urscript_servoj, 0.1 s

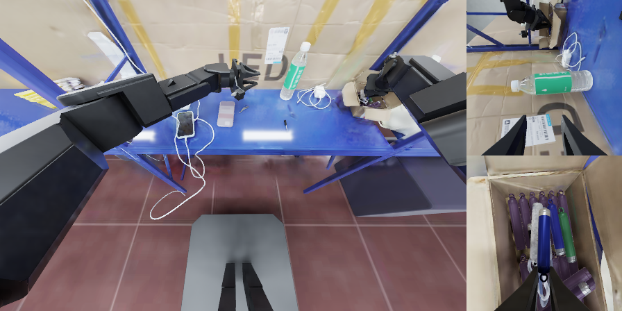R joints -64 38 46 -28 -48 -7 58, 731 -578 70, 37 -32 -87, -39 -91 17, 11. L joints 66 -17 -80 57 -25 4 37, 707 -59 160, 22 -97 -13, -3 13 -99, 33. Torso joints 100. Base. Camera 218 29 446, 49 0 -87, -1 -100 0
servoj([-1.1253, 0.6703, 0.7983, -0.4828, -0.8310, -0.1240, 1.0071]) # right
rq_move(227) # right
servoj([1.1596, -0.2978, -1.3945, 0.9964, -0.4371, 0.0677, 0.6459]) # left
rq_move(170) # left
set_torso([0.100])
set_base([0.000, 0.000, 0.0000])

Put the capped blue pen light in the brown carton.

servoj([-1.1442, 0.6409, 0.8062, -0.4090, -0.8246, -0.0994, 0.9771]) # right
rq_move(255) # right
rq_move(168) # left
set_base([0.000, 0.000, -0.0004])
